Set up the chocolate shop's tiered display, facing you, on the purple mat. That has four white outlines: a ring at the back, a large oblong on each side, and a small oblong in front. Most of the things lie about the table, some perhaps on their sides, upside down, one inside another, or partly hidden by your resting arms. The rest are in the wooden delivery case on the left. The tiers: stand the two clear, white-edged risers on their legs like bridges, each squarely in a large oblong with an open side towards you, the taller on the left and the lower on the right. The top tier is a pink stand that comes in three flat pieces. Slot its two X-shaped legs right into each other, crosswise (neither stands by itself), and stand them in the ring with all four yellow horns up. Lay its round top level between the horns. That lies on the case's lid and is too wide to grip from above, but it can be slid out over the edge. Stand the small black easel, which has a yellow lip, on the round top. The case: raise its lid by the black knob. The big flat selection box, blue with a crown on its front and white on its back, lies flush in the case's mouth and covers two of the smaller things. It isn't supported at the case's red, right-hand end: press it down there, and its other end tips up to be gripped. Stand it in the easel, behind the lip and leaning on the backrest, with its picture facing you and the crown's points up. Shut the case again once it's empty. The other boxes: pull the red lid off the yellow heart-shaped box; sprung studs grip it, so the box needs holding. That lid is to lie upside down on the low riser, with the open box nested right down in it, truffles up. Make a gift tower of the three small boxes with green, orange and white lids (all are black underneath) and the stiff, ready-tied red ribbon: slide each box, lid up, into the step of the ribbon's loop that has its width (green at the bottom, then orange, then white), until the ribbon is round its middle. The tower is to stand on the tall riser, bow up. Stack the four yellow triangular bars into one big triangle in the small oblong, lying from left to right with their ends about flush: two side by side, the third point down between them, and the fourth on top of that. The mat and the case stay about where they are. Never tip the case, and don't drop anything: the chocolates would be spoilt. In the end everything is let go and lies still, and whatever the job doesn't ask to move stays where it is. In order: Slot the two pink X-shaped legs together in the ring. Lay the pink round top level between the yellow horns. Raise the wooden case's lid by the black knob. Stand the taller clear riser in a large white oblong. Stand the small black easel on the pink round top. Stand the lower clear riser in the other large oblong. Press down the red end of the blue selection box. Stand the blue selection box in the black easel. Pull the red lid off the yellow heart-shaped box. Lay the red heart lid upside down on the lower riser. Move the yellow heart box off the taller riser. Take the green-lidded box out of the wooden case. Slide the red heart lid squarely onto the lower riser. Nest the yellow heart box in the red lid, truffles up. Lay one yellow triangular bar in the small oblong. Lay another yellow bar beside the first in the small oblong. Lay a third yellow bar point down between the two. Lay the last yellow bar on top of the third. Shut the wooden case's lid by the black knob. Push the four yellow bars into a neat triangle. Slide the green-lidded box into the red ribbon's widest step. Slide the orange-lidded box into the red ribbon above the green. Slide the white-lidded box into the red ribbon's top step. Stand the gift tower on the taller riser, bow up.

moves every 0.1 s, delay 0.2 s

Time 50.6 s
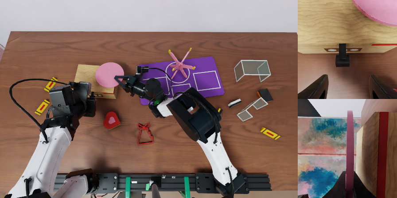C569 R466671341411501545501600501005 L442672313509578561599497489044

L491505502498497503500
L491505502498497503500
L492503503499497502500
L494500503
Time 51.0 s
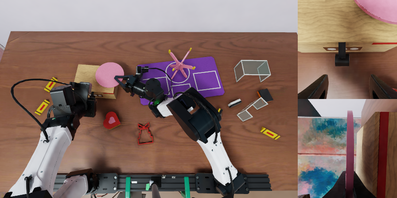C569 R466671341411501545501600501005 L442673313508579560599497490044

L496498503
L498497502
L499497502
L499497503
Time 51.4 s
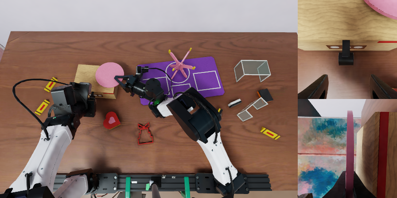C569 R466671341411501545501600501005 L441674313506580560600499491044

L499497502
L499497502
L499497502
L499497502
L499497502
L499497502
L499498502
L499499501
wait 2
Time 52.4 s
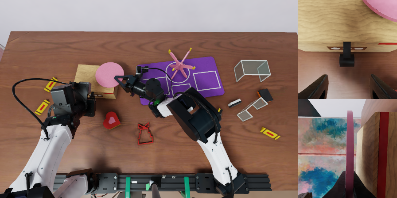C569 R466671341411501545501600501005 L441674314506580560600499492044

R512492502499505500496 L499502503
R525484503499509499496 L499504505
R534472505499513500496 L499507506
R528465511502513501496 L499507504
R530464513502514501496 L500507504
R533471511500515500496 L500507505
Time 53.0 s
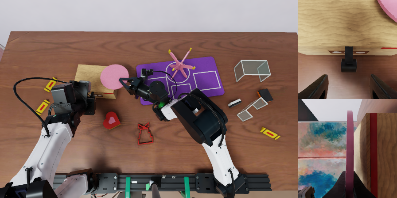C569 R472669339414504551503600498005 L440675316506579561600499492044

R539472511498517499496 L500509505
R532474511500515500496 L501508503
R533471511501515501496 L502508503
R536473510499516500496 L502509504
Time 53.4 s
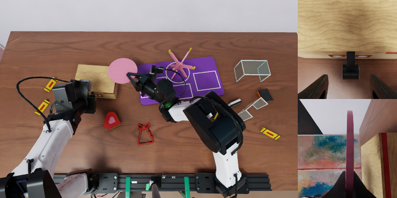C569 R482661341421505561504600497005 L440677318506579561600499492044

R542473510498517499496 L503511504
R533474510500514500496 L503509502
R535478510501515501496 L504508502
R540486509499517500496 L504509504
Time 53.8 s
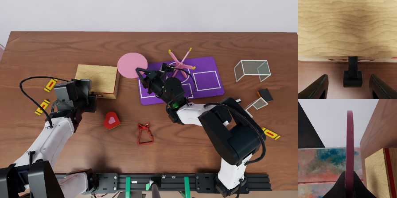C569 R492654343431507572505600495005 L439679320505579561600499493044

R545490509497519499496 L504511504
R548491510498520499496 L504508502
R549493510499521499496 L505505500
R549500509499520499496 L505502500
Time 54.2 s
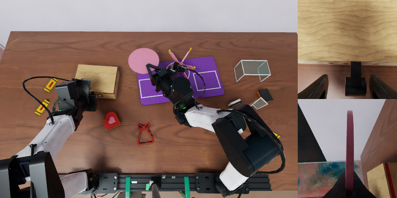C569 R503650344442509581505600493005 L439681321505579561600499493044

R550506509498520499496 L505502500
R550508508498520499496 L505502500
R549505508499520499496 L505503499
R550503507499521499496 L505502499
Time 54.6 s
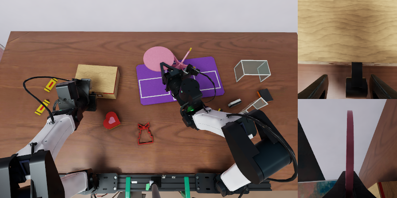C569 R517651346458512590505599489005 L439681321505579561600499494044

R548502507500520500496 L503502499
R543501506500518500496 L502501499
R537501505500515500496
R524505504500511500496
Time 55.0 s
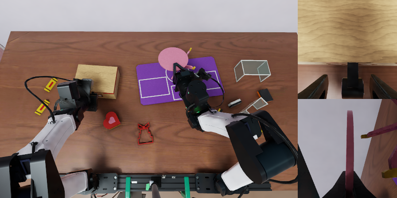C569 R531654348476514596505599486005 L440682321505579560600499493044

R515508504501507500496
R508512504500504500496
R507522504497503499496
R506521503496503499496
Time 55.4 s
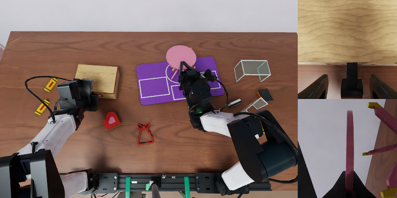C569 R537653349484511598503599489005 L440682321505579560600499492044

R506518502497503499496
R506516502498503499496
R506519502497502499496
R505522502497502498496
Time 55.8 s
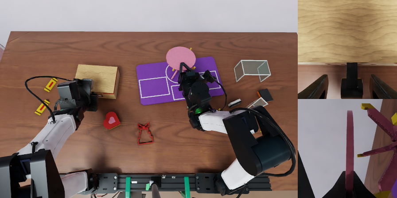C569 R537656350485511598503599489005 L440682321505579560600499492044

R505519502497502499496
R505516501497502499496
R505512501497502499496
R505510501497502499496
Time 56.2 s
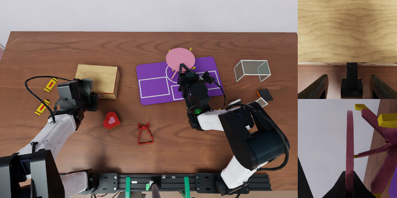C569 R537659350485512598503599489005 L440682321506579560600499492044

R505510501497502499496
R505510501497502499496
R504510501498502499496
R503508501
R502505500
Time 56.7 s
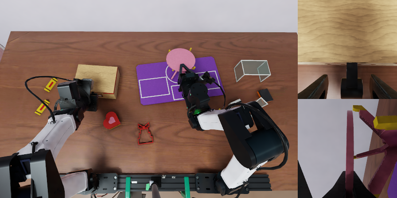C569 R538660350486512598503599488005 L440682321506579560600499492044

hold
hold
hold
hold
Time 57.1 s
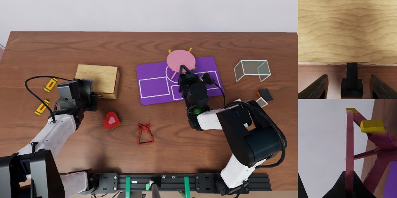C569 R539662350487514598503599486005 L440682321506579560600499492044

R501499503 L500501499500500500460
R502500505 L500501499500500501460
R501499508 L500501499499500501479
R499497510 L498501499500499501481
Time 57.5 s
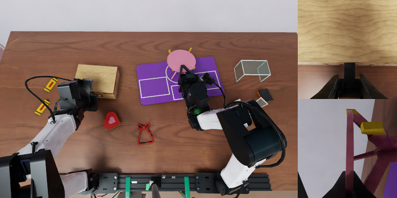C569 R539662350488514598503599486005 L440682321506579560600498492021

R498496512 L498501500500499501481
R497495513 L499501499500499501481
R496495511
R495496508
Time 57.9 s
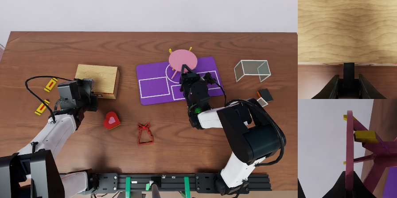C569 R541663352489514598503599486005 L440682321506579560600499492020

R494495507 L499489499501500500490
R494495506 L499477499503500500490
R494495506 L499463503505500500490
R494495506 L499453508507500500490
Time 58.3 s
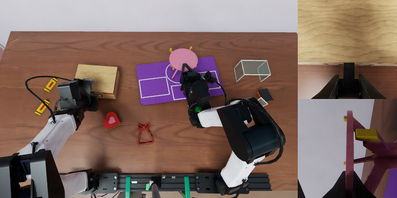C569 R541663353489514598503599486005 L440681321506579561600499492020

R495496505 L499456509507500500490
R497496503 L500455514508500500490
R498497502 L500453518508500500490
R499498501 L500454520509500500490
